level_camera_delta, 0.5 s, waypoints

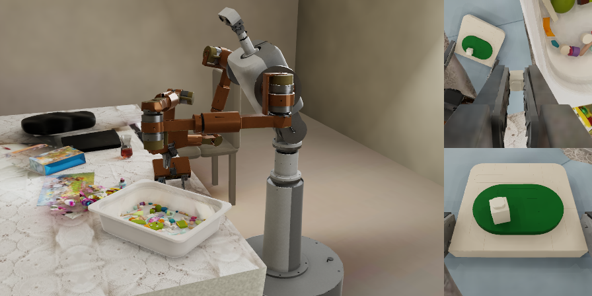R -195 850 1817, 20 57 -80, -97 0 -24, 63. L -215 698 1731, -9 99 8, -76 -1 -64, 6. Base. Camera 871, 0 34 94, 100 0 0

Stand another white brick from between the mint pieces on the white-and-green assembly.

R500500500500500500494 L537606551497531501498 B500500500
